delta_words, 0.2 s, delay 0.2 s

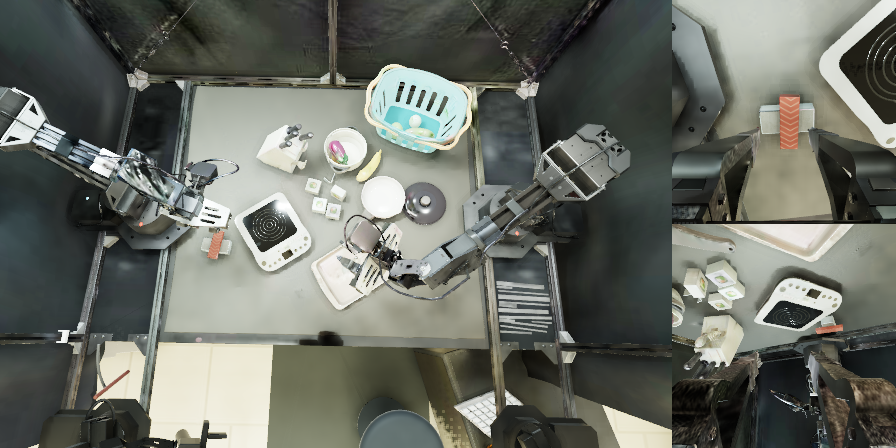R 29 828 179, -66 65 39, -52 -1 -86, 42. L -308 913 251, 0 100 0, 98 1 -19, 40. Camera 1020, 1 96 27, 100 -1 0

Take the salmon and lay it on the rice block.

done
